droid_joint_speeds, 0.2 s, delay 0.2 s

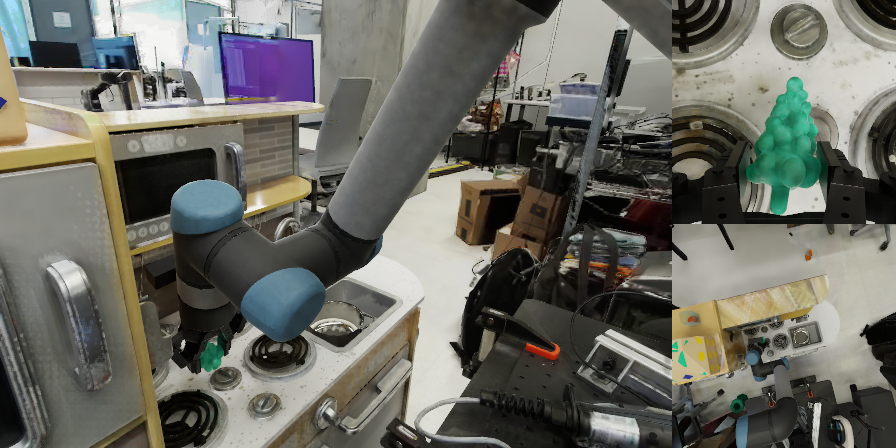R joints -177 -39 100 -169 -98 3, 682 141 83, 31 -12 -94, -4 -99 11, 40. Camera 225 394 496, 60 -71 -36, -76 -65 3

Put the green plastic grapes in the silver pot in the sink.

[-0.77, 0.02, -0.02, 0.13, 0.40, -0.68, 1.00]
